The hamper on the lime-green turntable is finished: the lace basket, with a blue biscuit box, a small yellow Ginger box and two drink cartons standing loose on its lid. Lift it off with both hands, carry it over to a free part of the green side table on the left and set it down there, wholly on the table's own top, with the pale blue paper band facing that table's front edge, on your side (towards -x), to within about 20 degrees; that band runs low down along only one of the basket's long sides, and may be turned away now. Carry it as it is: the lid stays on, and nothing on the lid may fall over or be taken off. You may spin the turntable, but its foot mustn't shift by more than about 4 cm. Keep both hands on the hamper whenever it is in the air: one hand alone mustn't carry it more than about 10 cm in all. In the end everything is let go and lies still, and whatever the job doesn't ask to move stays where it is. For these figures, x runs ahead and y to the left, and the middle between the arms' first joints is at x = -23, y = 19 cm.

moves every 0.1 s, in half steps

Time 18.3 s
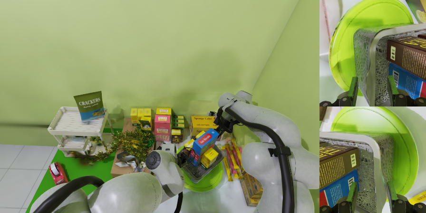C545 R580720391457583466566555551049e591616305 L533720353544583534563444554047e460599259

R490532495498500508500 L517528515508506498500
R490528495498498506500 L517524515506506498500
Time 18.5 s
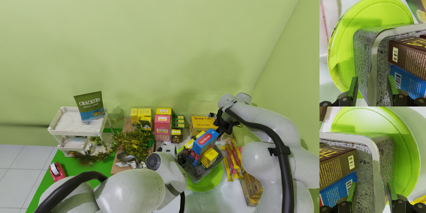C545 R579722390456583465566556550049e591616306 L534722354545582535563443553047e461599262

R492526496498498506500 L515522515506504498500
R492524498498498506500 L513518515506504500500
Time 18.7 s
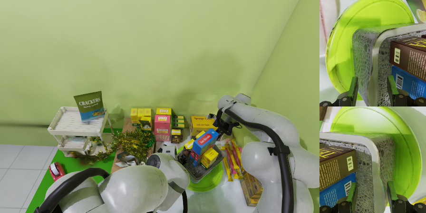C545 R579724389455582464565557550049e591616306 L535724354546582535562442553047e463599266

R492522498498500506500 L511516513508504500500
R492522498498500506500 L513516513508506500500
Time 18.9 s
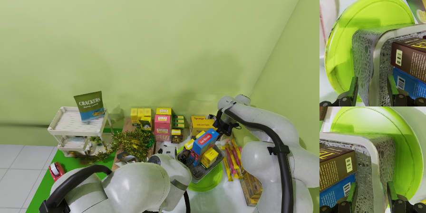C545 R578725389454581464564558550049e591617307 L535725354546581536562441553047e464600268

R492524496498500506500 L513516513508506498500
R494522498 L511512513506506500500
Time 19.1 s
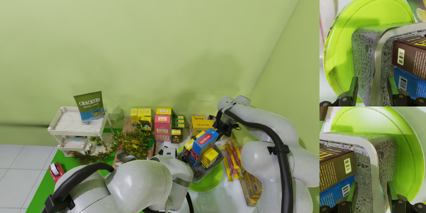C545 R578726389454581464564559549049e592617307 L536727354547580536561440552047e465600270

R496516500498498504460 L505506514506504500460
R496510502498498504460 L501500516506504502460
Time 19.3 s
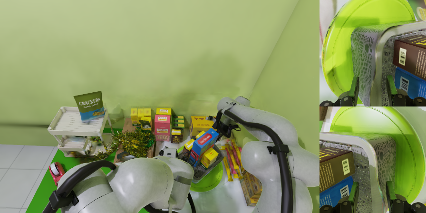C545 R578727388453580463564560549040e592617307 L537728354548580536561440552040e466600271

R498508504500498502460 L497498516506504502460
R498506504500498502466 L497496514504504502465
